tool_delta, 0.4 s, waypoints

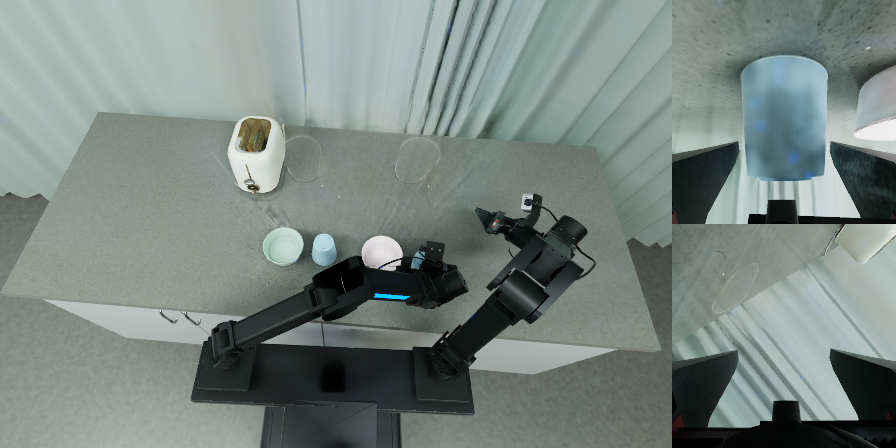R 399 839 499, -51 33 79, -75 -63 -21, 83. L 265 1006 441, 14 59 80, -98 -1 19, 79. Camera 1072, 0 87 49, 100 0 0

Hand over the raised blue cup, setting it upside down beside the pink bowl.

R500501500500500500501 L492503493499500499504
